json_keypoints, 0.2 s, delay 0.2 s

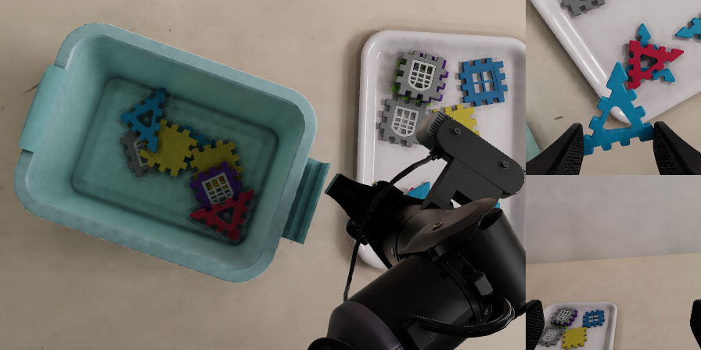R 188 -281 225, 99 11 -12, 9 -99 -12, 100. L 251 -63 106, 7 -4 -100, -53 -85 -1, 47. Camera 264 103 729, 5 -6 -100, 3 -100 7
{"right": {"points": [69.3, -294.2, 239.2, 182.2, -222.2, 232.0, 193.3, -340.7, 218.1]}, "left": {"points": [242.8, -58.2, 226.1, 233.3, -91.0, 106.2, 269.1, -34.1, 106.6]}}

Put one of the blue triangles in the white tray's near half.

{"right": {"points": [69.2, -294.2, 239.3, 182.2, -222.3, 232.2, 193.3, -340.8, 218.4]}, "left": {"points": [247.8, -86.5, 186.8, 238.1, -116.2, 67.0, 272.5, -65.7, 67.3]}}
